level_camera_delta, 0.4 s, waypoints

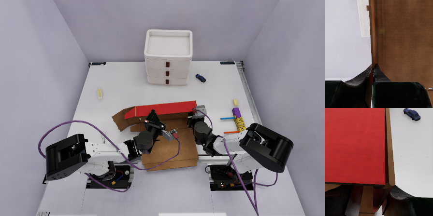R 150 759 411, -12 14 98, 99 -2 12, 26. L -50 667 367, 36 5 93, 0 100 -5, 3. Camera 853, -1 86 51, 100 2 0

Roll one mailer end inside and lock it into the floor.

R505501501500500499474 L509513497496506503497
